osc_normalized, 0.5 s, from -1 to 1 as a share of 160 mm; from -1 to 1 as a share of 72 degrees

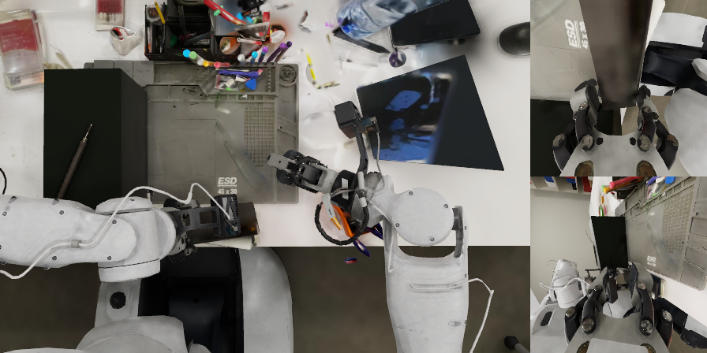R 343 -229 175, 37 82 -44, -10 -43 -90, 36. L 223 -64 72, -2 -16 -99, -99 -15 4, 65. Camera 288 -202 861, 4 -1 -100, 1 -100 1

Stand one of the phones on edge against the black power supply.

[0.000, 0.000, 0.000, 0.000, 0.000, 0.000, 0.41, 0.303, -0.156, 0.271, -0.126, 0.151, 0.513, 0.23]
